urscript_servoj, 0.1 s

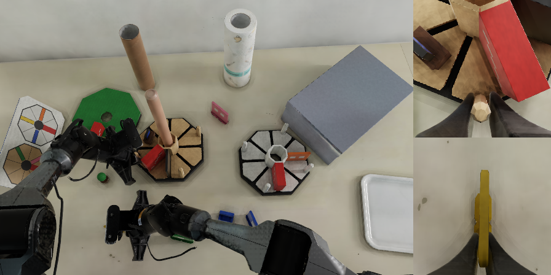R joints 68 133 -95 28 28 -44, 184 228 23, 2 54 -84, 100 -3 0, 6. L joints -1 110 -62 -35 43 93, 363 212 54, 14 -38 -92, -93 -37 1, 13. Camera 70 22 865, 39 0 -92, -5 -100 -2
servoj([1.1934, 2.3241, -1.6552, 0.4876, 0.4827, -0.7645]) # right
rq_move(240) # right
servoj([-0.0260, 1.9223, -1.0767, -0.6110, 0.7435, 1.6250]) # left
rq_move(222) # left

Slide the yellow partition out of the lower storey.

servoj([1.1997, 2.3365, -1.6637, 0.4874, 0.4894, -0.7634]) # right
rq_move(255) # right
rq_move(255) # left
